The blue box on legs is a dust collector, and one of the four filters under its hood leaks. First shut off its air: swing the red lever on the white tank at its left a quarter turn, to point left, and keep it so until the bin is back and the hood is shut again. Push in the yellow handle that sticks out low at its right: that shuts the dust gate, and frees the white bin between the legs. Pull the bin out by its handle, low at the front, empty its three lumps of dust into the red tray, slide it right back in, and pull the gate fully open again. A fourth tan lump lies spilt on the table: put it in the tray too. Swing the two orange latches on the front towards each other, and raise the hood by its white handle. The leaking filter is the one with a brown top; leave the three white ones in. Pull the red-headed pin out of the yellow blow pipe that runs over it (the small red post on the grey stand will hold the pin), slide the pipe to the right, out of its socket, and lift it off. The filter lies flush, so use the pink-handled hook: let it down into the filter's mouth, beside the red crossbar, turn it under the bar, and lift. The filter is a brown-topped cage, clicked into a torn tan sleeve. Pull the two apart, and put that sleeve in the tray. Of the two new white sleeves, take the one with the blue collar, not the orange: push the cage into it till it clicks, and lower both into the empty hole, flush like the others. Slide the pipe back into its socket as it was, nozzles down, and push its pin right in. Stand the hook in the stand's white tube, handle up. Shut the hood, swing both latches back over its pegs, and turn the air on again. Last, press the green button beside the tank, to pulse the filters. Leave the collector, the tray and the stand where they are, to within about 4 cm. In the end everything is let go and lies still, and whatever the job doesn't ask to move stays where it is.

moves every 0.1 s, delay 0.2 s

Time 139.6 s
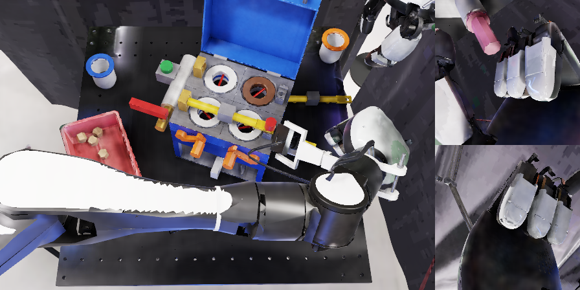C567 R567646360435576499500500400041 L553657307509599494558500581070

hold
L501500500500500500460
L501501500500500500460
L500500500500500500460
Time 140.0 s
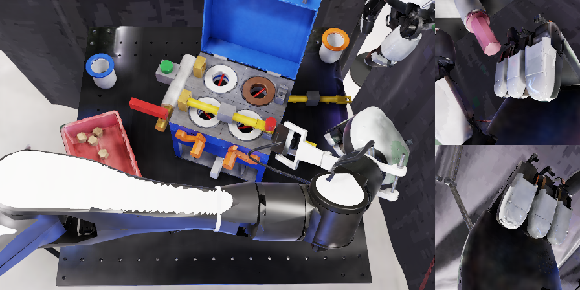C567 R567646360435576499500500400041 L553657307509599494558500581067

L500500500500500500460
L500500500500500500468
L500500500500500500483
L500500500500500500485
